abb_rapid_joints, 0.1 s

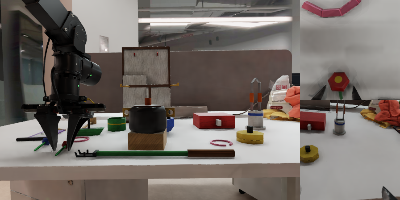R joints 0 2 0 -11 7 -2, 239 -324 123, 96 -13 -25, -12 -99 7, 87. L joints -16 125 94 -68 1 -19, 352 182 17, -18 0 -98, 2 -100 0, 28. Camera -32 -14 118, 100 3 -3, 3 -100 -2
T_ROB_R: MoveAbsJ [0.0,1.9,0.4,-10.9,7.4,-2.3], vmax, fine, tool0;
T_ROB_R: g_MoveTo 87.4;
T_ROB_L: MoveAbsJ [-15.9,124.9,94.4,-67.6,1.4,-19.0], vmax, fine, tool0;
T_ROB_L: g_MoveTo 27.5;

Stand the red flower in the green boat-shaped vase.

T_ROB_L: MoveAbsJ [-15.9,125.0,94.2,-67.2,1.4,-18.9], vmax, fine, tool0;
T_ROB_L: g_MoveTo 26.4;
